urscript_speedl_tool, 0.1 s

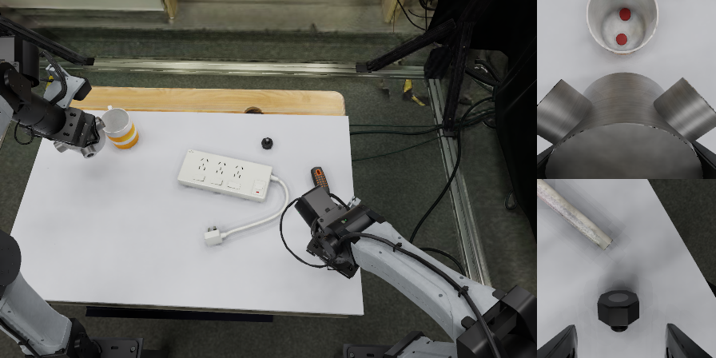R 148 780 195, 10 99 13, 82 -1 -57, 52. L -387 656 414, 7 96 27, 97 0 -25, 72. Camera 832, 1 90 43, 100 -1 0

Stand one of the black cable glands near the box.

speedl(in_tool([-0.002, -0.003, 0.034, 0.00, 0.00, 0.00]), a=5) # right
rq_move(121) # right
speedl(in_tool([0.000, 0.000, 0.000, 0.00, 0.00, 0.00]), a=5) # left
rq_move(112) # left
